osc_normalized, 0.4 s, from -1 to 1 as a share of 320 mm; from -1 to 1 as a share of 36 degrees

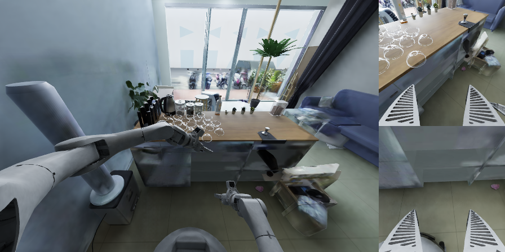R 436 -232 -193, 50 -1 -87, -2 -100 0, 119. L 618 -84 101, 48 -52 -70, -73 -68 1, 119. Base. Camera 50 23 657, 84 1 -55, 2 -100 1

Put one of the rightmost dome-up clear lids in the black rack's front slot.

[0.000, 0.000, 0.000, 0.000, 0.000, 0.000, -0.98, 0.000, 0.000, 0.000, 0.000, 0.000, 0.000, -0.98, 0.058, -0.025, -0.004]
